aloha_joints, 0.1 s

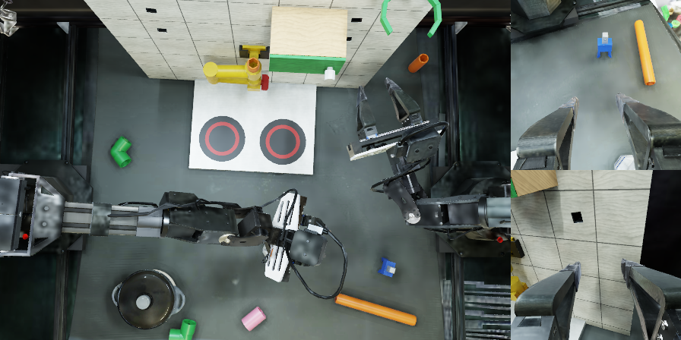R joints 1 -14 56 -99 78 136, 201 -194 246, 96 28 -2, 28 -96 -4, 40. L joints -4 19 9 -35 10 41, -64 -118 146, -17 -79 -59, -97 23 -2, 39. Camera -2 0 949, 9 1 -100, 1 -100 -1
[-0.070, 0.333, 0.161, -0.614, 0.171, 0.709, 0.56, 0.014, -0.238, 0.969, -1.728, 1.365, 2.371, 0.58]

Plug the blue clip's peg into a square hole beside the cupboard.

[-0.071, 0.416, 0.034, -0.656, 0.223, 0.757, 0.55, 0.014, -0.239, 0.970, -1.730, 1.365, 2.371, 0.59]
